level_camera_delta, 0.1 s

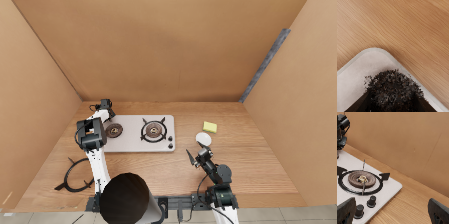R 140 625 289, -53 -1 85, 82 -27 51, 71. L -473 786 613, -47 76 45, 70 1 71, 43. Camera 834, 1 76 65, 100 -1 0

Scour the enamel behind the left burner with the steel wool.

R500500500500500500501 L500510500500500500497
